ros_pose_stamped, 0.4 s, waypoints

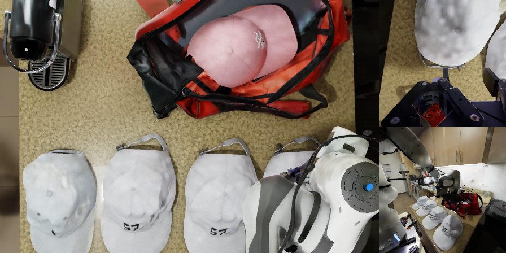R 443 -234 171, 1 -1 -100, -29 96 -1, 52. Camera 510 9 1155, 3 0 -100, -2 -100 0
pose: {position: {x: 0.4425, y: -0.2343, z: 0.1714}, orientation: {x: -0.145, y: 0.989, z: -0.004, w: 0.003}}
gripper: {position: 0.0523}

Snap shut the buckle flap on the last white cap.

pose: {position: {x: 0.4843, y: -0.2168, z: 0.1668}, orientation: {x: -0.232, y: 0.973, z: 0.001, w: 0.002}}
gripper: {position: 0.0516}
